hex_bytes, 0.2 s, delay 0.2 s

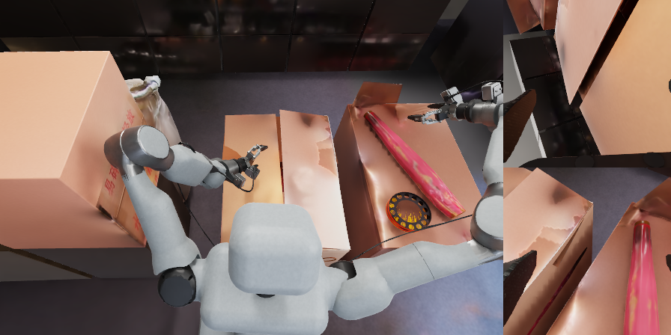R 601 748 673, -37 70 60, 85 0 52, 100. L 59 1007 651, 62 48 62, -35 88 -33, 100. Camera 1861, 1 86 51, 100 -1 0

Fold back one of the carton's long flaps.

8008008008008008000008A07DA83C83085D825000
